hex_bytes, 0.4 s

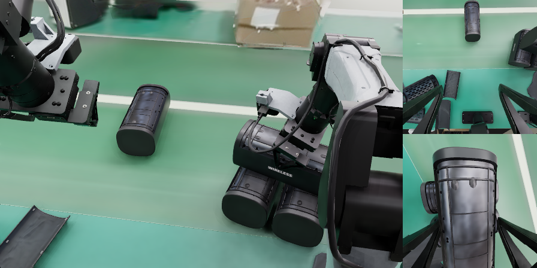R 173 486 538, -22 94 26, 49 -12 86, 98. L -215 340 447, 6 88 47, 99 1 -14, 98. Camera 647, 0 64 76, 100 0 0

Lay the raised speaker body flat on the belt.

8107E384690280C8530A1800800800800800800000
